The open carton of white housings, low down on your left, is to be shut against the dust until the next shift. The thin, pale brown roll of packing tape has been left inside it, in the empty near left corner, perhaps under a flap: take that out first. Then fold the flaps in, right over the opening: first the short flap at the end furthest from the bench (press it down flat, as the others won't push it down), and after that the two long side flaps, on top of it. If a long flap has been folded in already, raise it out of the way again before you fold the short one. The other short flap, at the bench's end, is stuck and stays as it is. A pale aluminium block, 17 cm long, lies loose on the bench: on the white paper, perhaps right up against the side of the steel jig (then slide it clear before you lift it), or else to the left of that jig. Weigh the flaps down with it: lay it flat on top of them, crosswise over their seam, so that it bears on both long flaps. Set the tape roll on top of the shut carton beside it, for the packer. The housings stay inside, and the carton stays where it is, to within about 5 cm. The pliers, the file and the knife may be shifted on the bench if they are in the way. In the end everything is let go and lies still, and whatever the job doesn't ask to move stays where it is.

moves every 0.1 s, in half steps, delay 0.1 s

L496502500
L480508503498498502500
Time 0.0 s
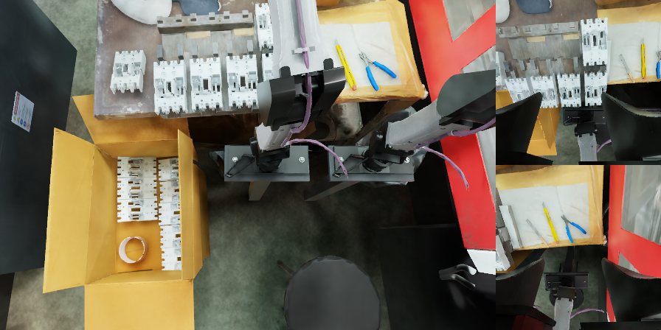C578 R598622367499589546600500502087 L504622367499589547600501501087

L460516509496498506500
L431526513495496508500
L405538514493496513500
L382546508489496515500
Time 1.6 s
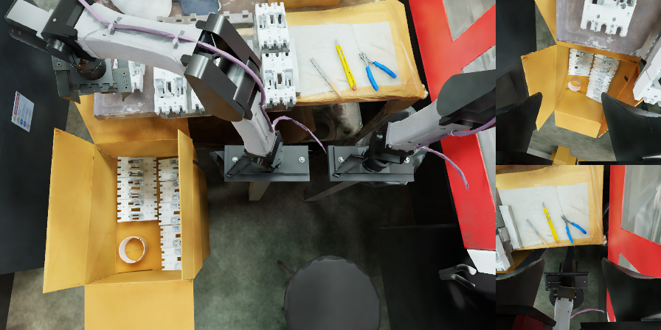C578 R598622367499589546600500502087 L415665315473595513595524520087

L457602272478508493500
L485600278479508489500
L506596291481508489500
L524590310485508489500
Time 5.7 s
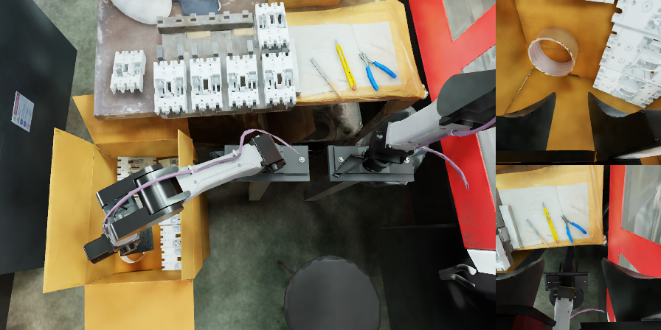C578 R598622367499589546600500502087 L421752238487599497597514518047

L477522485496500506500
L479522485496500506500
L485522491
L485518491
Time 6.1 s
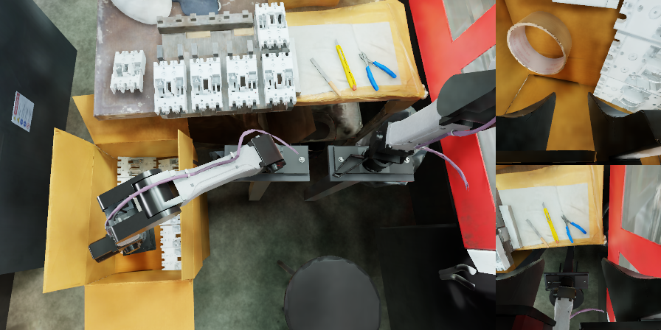C578 R598622367499589546600500502087 L420757237486599497597515518047

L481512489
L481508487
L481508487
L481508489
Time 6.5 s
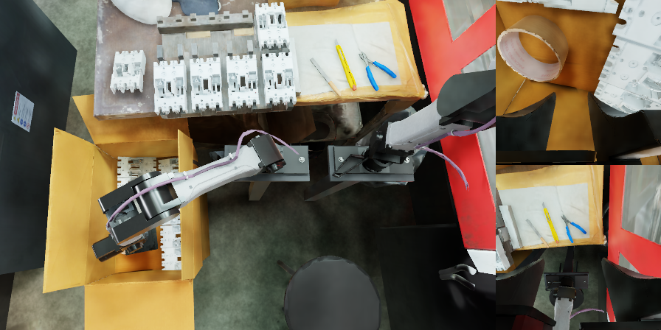C578 R598622367499589546600500502087 L420761237486599497597515518047

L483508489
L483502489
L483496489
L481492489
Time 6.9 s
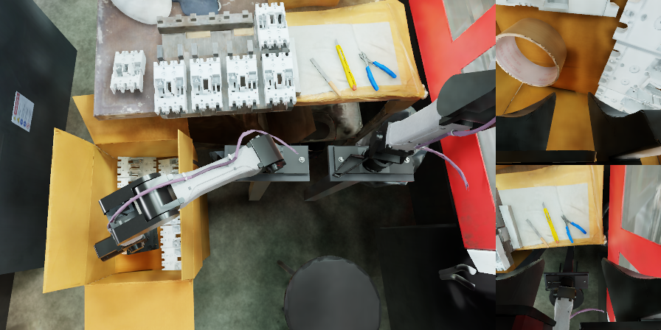C578 R598622367499589546600500502087 L421763237486599497597514518047

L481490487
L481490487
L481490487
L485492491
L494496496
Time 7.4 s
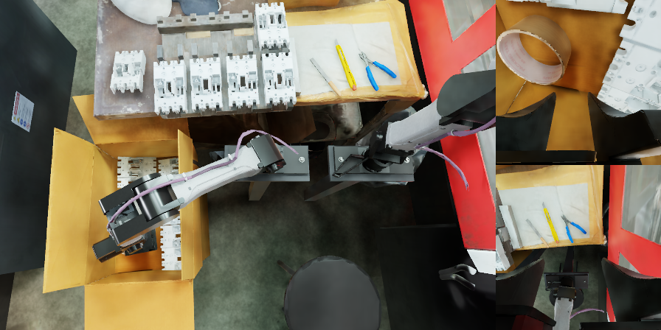C578 R598622367499589546600500502087 L419762236484599496597516518047

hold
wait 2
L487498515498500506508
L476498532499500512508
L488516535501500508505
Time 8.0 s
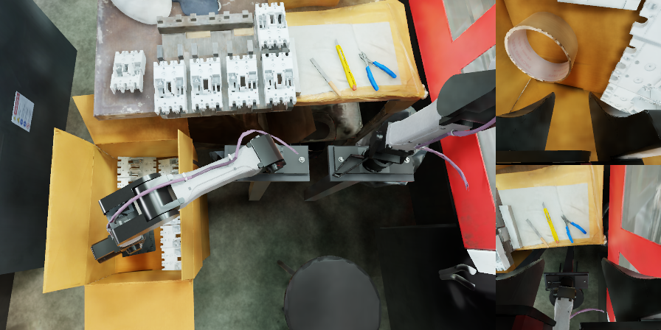C578 R598622367499589546600500502087 L415761235478597493596523517054

L509534540
L510552533506500496500
L518568531508500493500
L508566524506500496500
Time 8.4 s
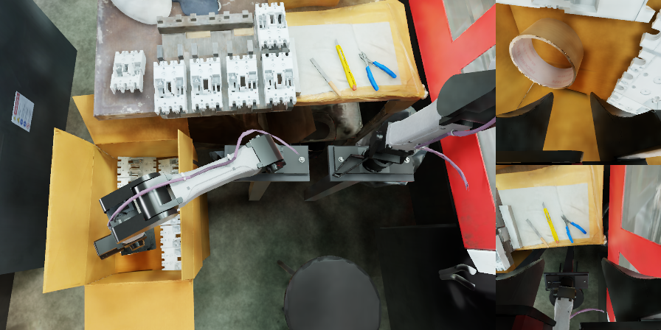C578 R598622367499589546600500502087 L415767236478597493596523517054

L495556518
L508556528506500496500
L524556536509500491500
L533556542511500491460
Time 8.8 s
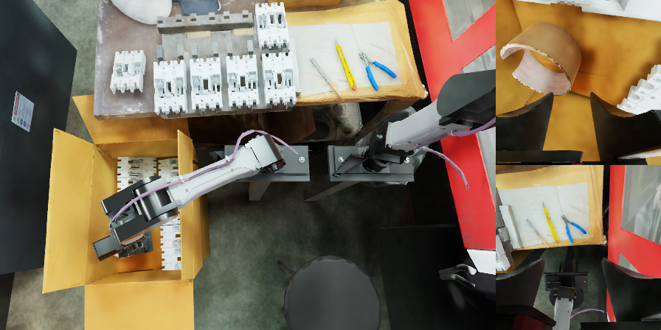C578 R598622367499589546600500502087 L411768233475596490595527517054

L533556544511502491460
L543558549515502487464
L556562554517502483480
L556562554517500483481
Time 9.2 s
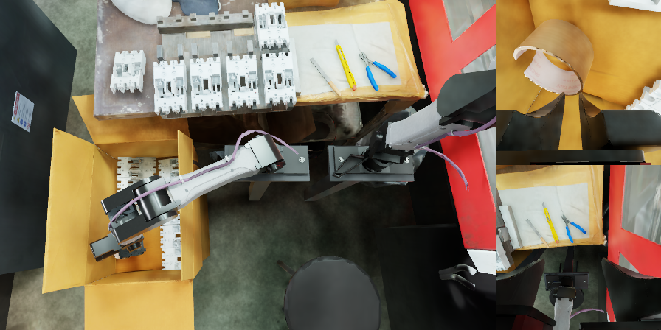C578 R598622367499589546600500502087 L408767232471595488594531516020

L556562554517500483481
L562536554517500483490
L566508554517500483490
L576462555517500483490
L576422551515500485492
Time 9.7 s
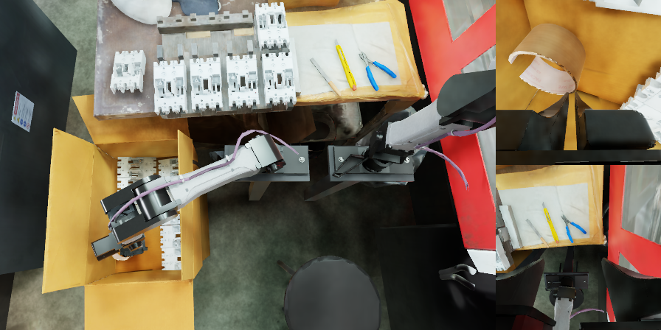C578 R598622367499589546600500502087 L418766237479598493596522517000

L547380537510500495500
L505338518503500508500
L489322511499500512500
L499332516501500508500
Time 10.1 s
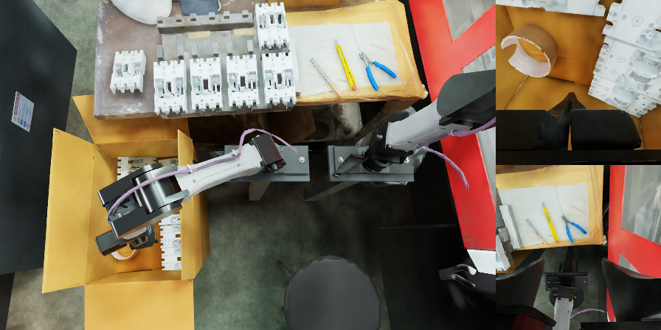C578 R598622367499589546600500502087 L422746240480598494596521517000

L516346525
L520352531
L518350531
L516348529500500506500
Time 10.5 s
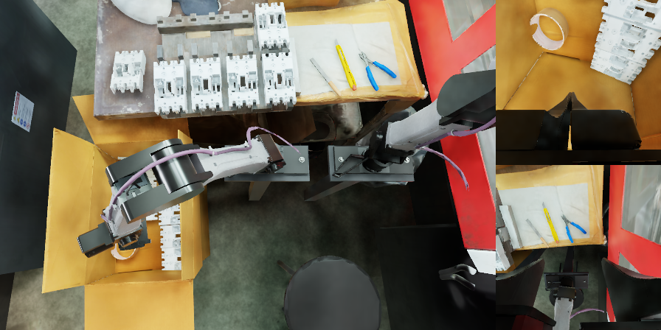C578 R598622367499589546600500502087 L425722241481598495596520517000

L510396523500500506500
L505446520500500506500
L509488521
L514498523
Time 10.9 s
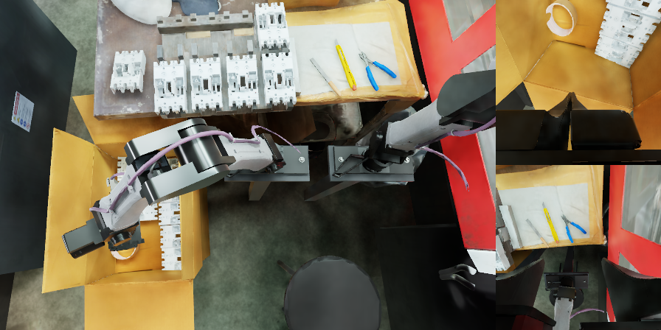C578 R598622367499589546600500502087 L425710242478597493596523517000

L509496521
L509496521
L503492520
L497488512
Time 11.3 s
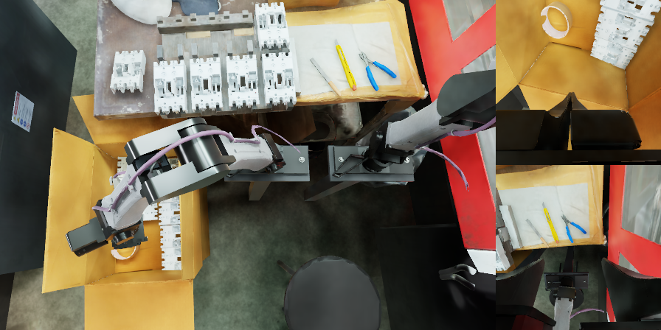C578 R598622367499589546600500502087 L427711243479598494596521518000

L496490506
L500496502
hold
hold
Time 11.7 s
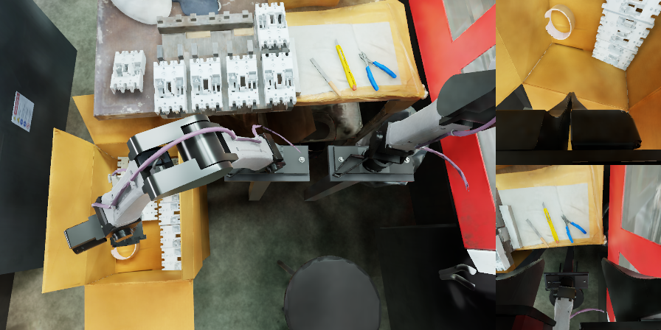C578 R598622367499589546600500502087 L426709244478597495596523518000

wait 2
L489522493500500500519
L479544483500500500519
L470566476500500500533
L464582470500500500520
L462586468500500500528
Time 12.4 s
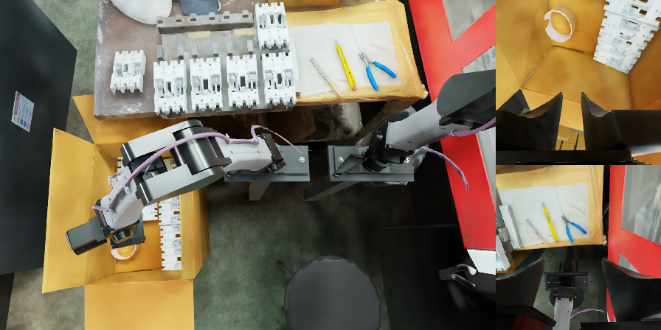C578 R598622367499589546600500502087 L424716243478597495596522518038

L462588470500500502517
L466582472500500502509
L474586478500500500506
L477592479498500500506
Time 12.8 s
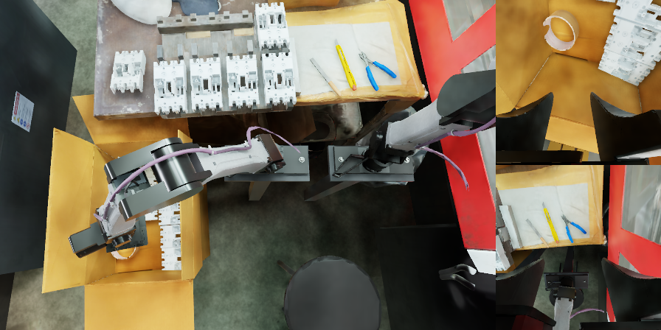C578 R598622367499589546600500502087 L419729241478597495596523518056

L479594481
L485598485
L487598487
L487592487
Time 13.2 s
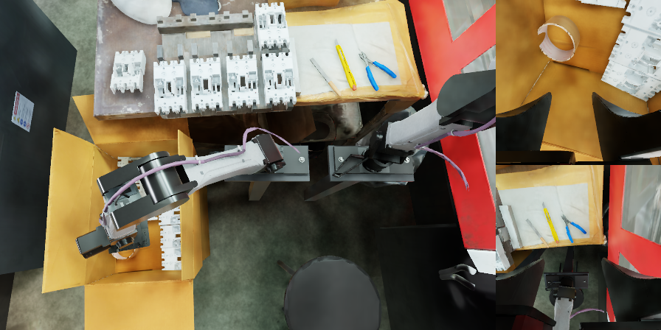C578 R598622367499589546600500502087 L416742239477597495596524518060

L493570488
L493560488
L489554487
L489556489
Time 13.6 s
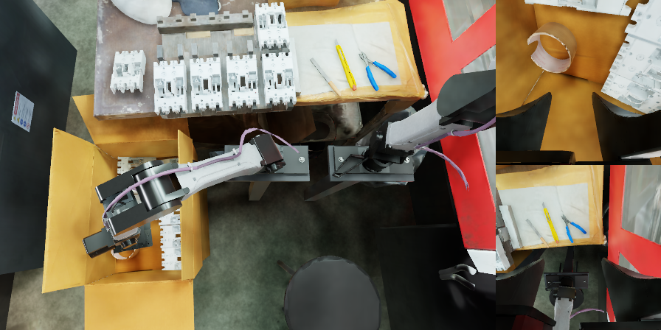C578 R598622367499589546600500502087 L415750239477597495596523518060

L495554492
L498550494
L495544492
L495540492
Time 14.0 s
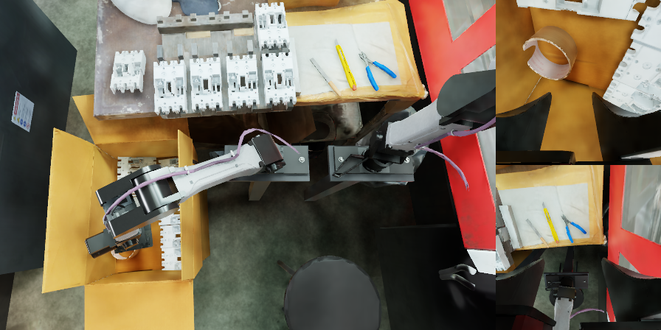C578 R598622367499589546600500502087 L414756238477597495596523518060

L496540494
L498540494
L498540494
L500534496
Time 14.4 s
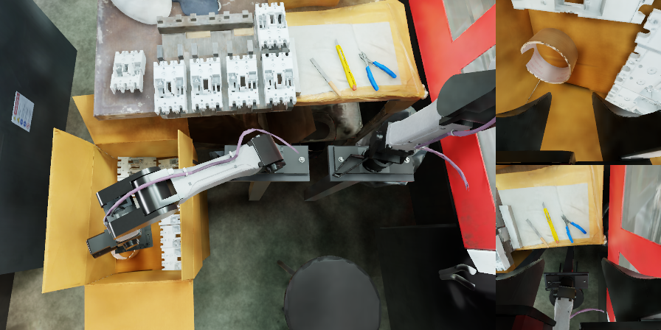C578 R598622367499589546600500502087 L414758238477597495596523518060

L500528496
L500524496
L500524496
L500524496
L500524496
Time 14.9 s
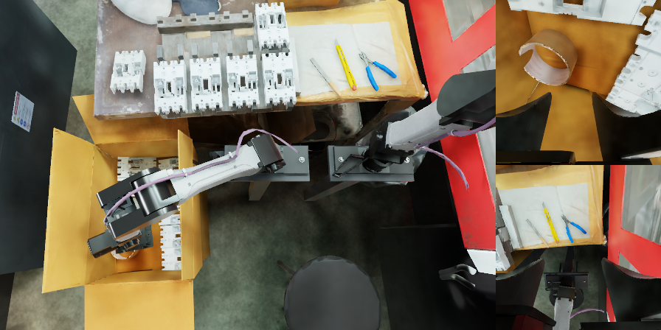C578 R598622367499589546600500502087 L413759238477597495595524518060

L504520498
L504512498
L500504496
L498500494
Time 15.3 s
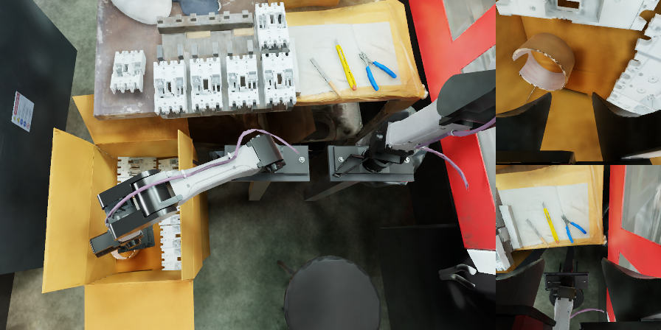C578 R598622367499589546600500502087 L414761238477597495596523518060

L500500496
hold
hold
hold
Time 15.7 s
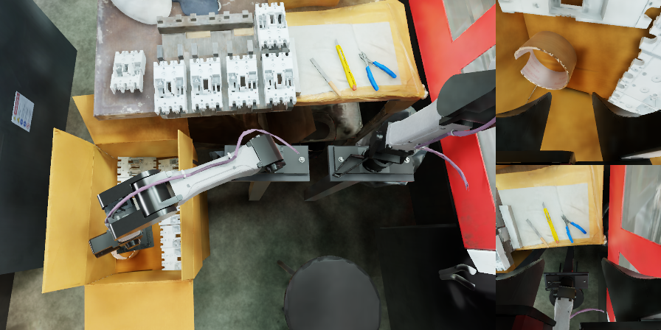C578 R598622367499589546600500502087 L413761238477597494596523518060

hold
hold
L498520496502500500505
L497536492502500500505
L499540492
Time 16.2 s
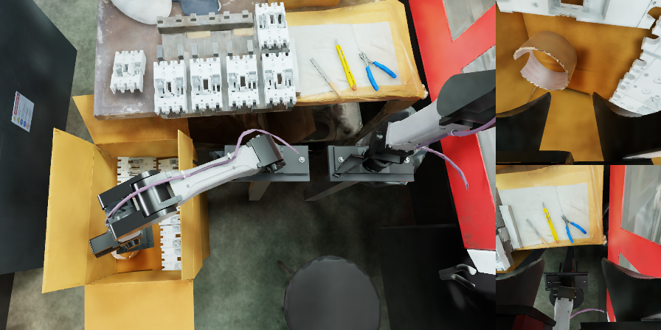C578 R598622367499589546600500502087 L413764237477597494596523518064

L504536494
L498526494
L493520492
L496516494
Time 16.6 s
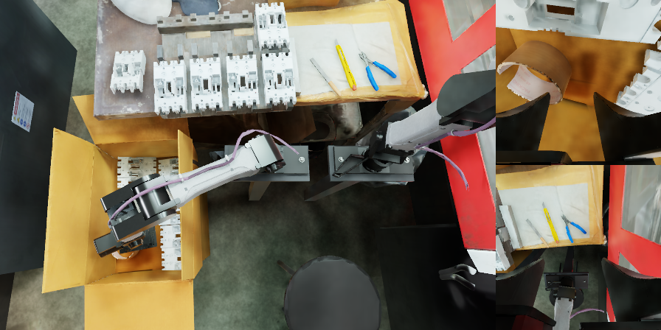C578 R598622367499589546600500502087 L413770237478597495596522518064

L498510494
L500510496
L498512496
L498514496
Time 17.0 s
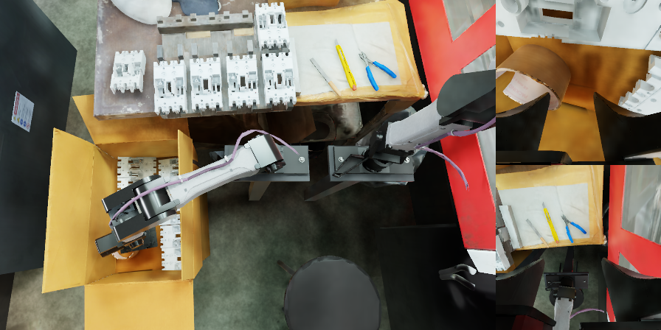C578 R598622367499589546600500502087 L413773237478597494596523518064

L500514496
L500508496
L500502496
L498498494
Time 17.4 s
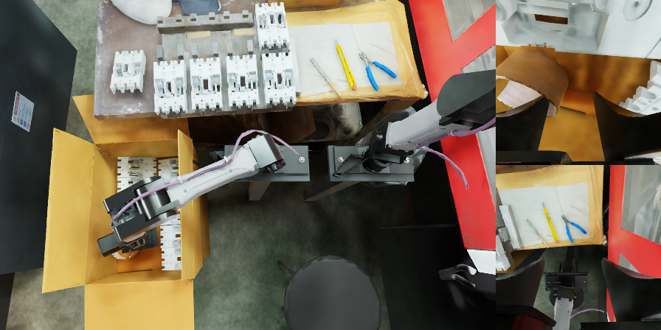C578 R598622367499589546600500502087 L413774237478597495596522518064

L498498496
L498498496
L498498496
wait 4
L500500498500500502460
L502500498500500502460
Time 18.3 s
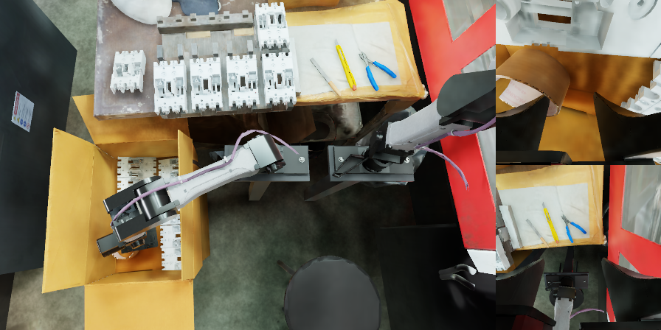C578 R598622367499589546600500502087 L412774237478597495596523518047

L502500498500500500460
L508502501502500498475
L510504503502500498485
L510504503502500498492
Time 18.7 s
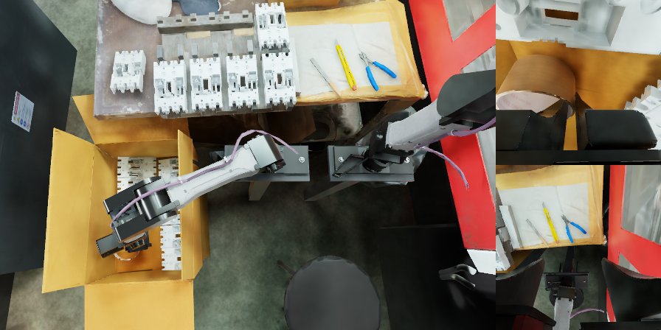C578 R598622367499589546600500502087 L411774236476597494595525517009

L508504505502500498492
L508504505502500498492
L514478505
L520454505
L524410502
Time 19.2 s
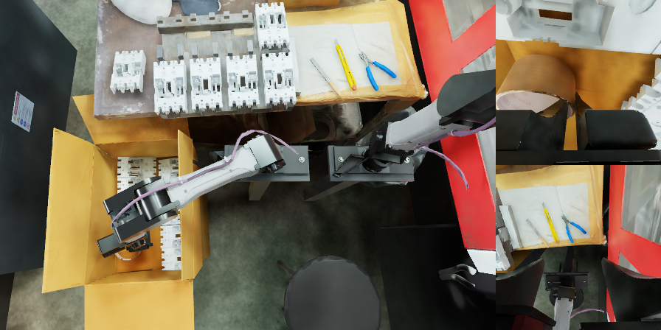C578 R598622367499589546600500502087 L416773238479598496596522517009

L511366491
L481376479493500511492
L454406471491500517492
L463448480493500513492
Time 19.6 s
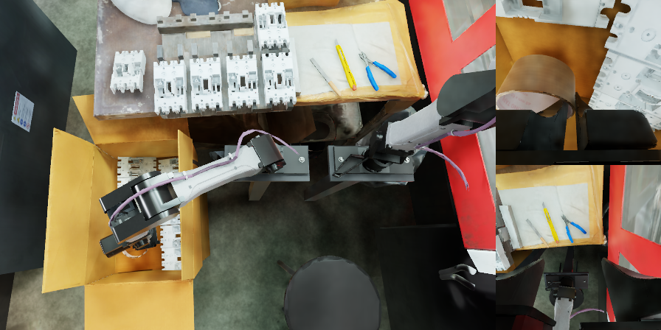C578 R598622367499589546600500502087 L420760239480598497596520518009

L479472489496500506492
L479472489496500506492
L475470488495500508492
L477472487495500508492
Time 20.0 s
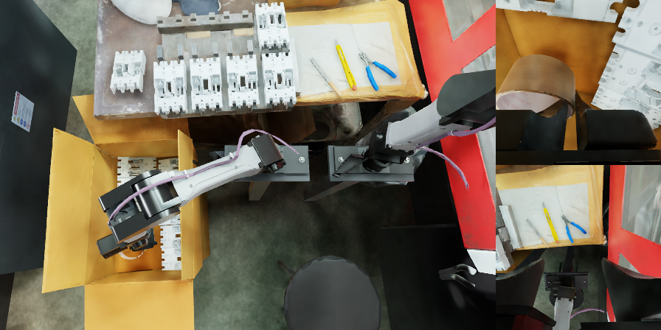C578 R598622367499589546600500502087 L420760239480598497596520518009

L479474489496500506492
L483482491
L492492497
L496498498
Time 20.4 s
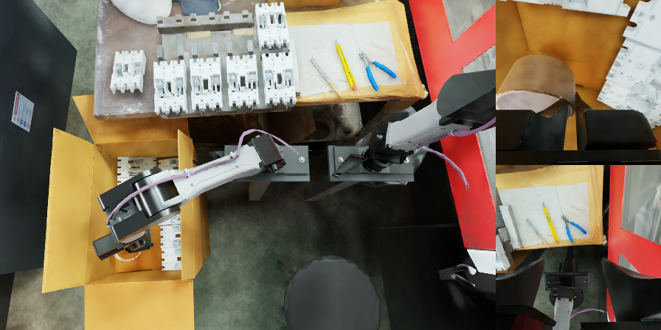C578 R598622367499589546600500502087 L418757238478597495596523518009

L496498498
L496498498
L496498498
L496498498
L496498498
L496498498
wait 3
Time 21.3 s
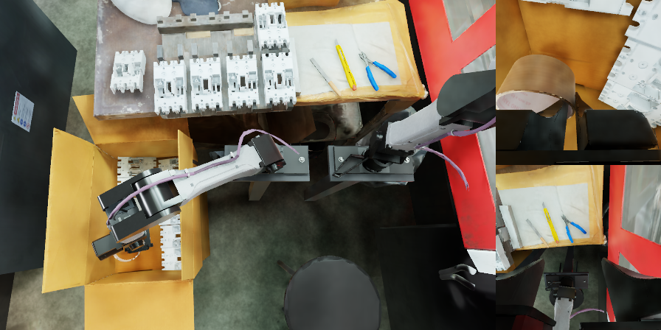C578 R598622367499589546600500502087 L417757237477597495596523518009

hold
L511454507
L521408515
L527370520
L528362522
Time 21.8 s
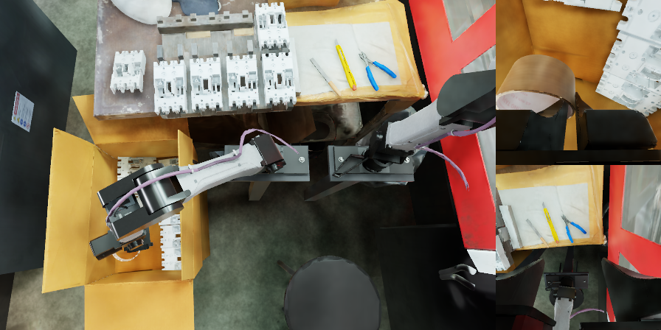C578 R598622367499589546600500502087 L419744238477597495596523518009

L534372532500498500492
L543384539502494496492
L541390549506486494492
L532390558508478495492
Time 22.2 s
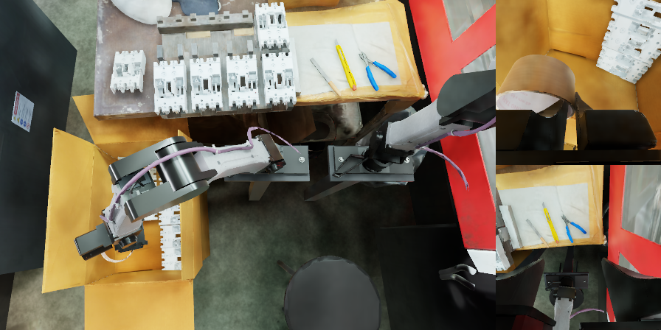C578 R598622367499589546600500502087 L424719242477597495595523520009

L524392567508468495492
L523396571510458493492
L519404573512448493492
L502402568510442495492
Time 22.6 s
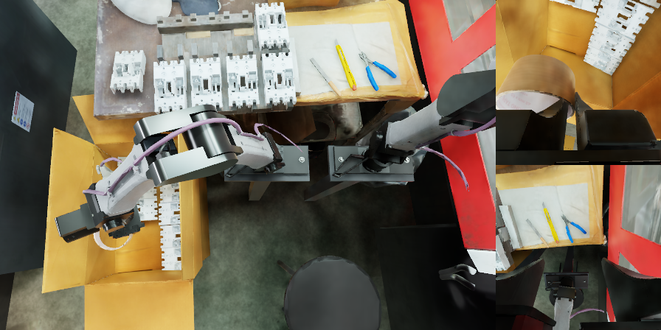C578 R598622367499589546600500502087 L428700254483598499592517535009

L496400566508440499492
L496402568508438499492
L505408578508436497492
L510414586508436497492
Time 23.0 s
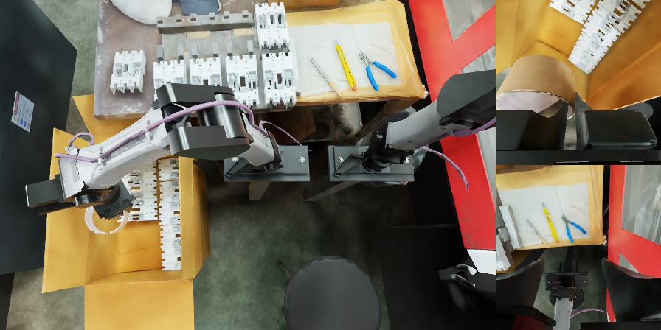C578 R598622367499589546600500502087 L429682266486599500580511559009

L514432585506442498492
L515448577504448500492
L517458573504452498492
L511472551502464498492
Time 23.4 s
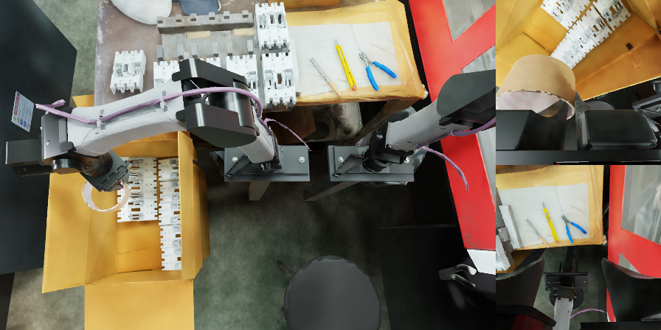C578 R598622367499589546600500502087 L432671280489599502564506577009

L512476553500466500492
L518476561500466498492
L523472575500466498492
L514476557500470500492
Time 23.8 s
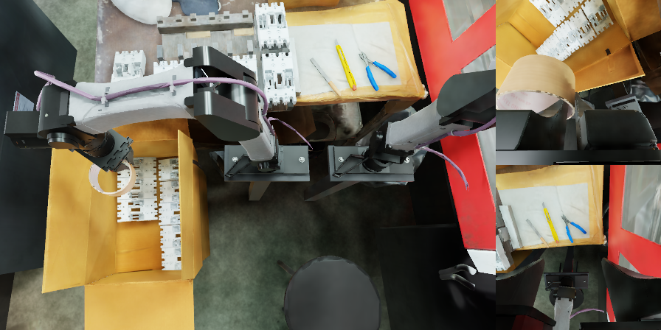C578 R598622367499589546600500502087 L436667291491600502553503585009

L514476555500468500492
L520476561500466498492
L523474575500466498492
L514478557500472500492
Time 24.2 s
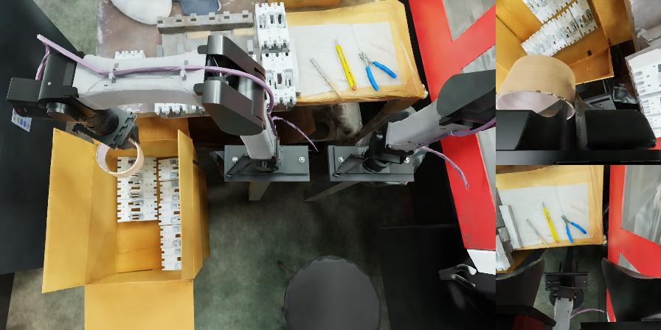C578 R598622367499589546600500502087 L440662301492600503542501591009

L514478555500470500492
L518478561500468498492
L523474575500466496492
L514480559500470500492
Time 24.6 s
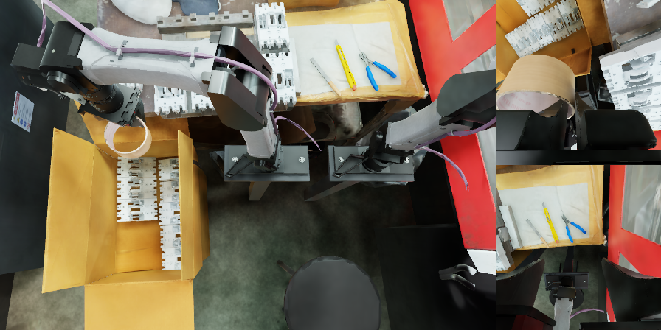C578 R598622367499589546600500502087 L444657313494600504530498596009

L510486559500468500492
L514490567500468498492
L519490581500466496492
L512496563500470496492
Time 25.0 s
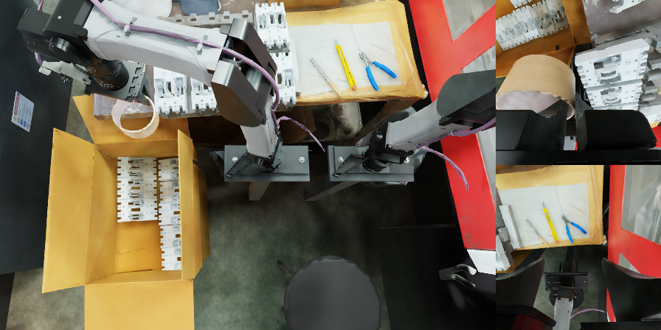C578 R598622367499589546600500502087 L447654323493600505519496598009

L510508563498470496492
L511518571498470494492
L514524585497468490492
L506526566497472490492
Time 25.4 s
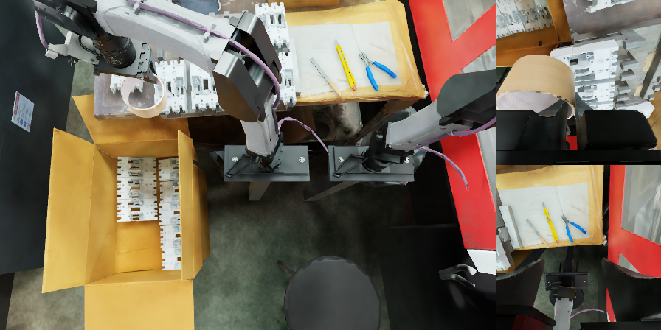C578 R598622367499589546600500502087 L450652335493599507508494599009

L506538562495472490492
L506542562497474492492
L508544566497476492492
L504544556495478492492
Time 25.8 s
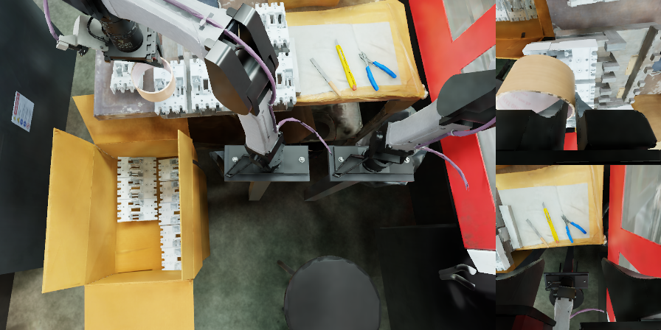C578 R598622367499589546600500502087 L452654345494600507496493600009

L502552536493482490492
L497556520493488492492
L499556510494492494492
L504558504491496491492
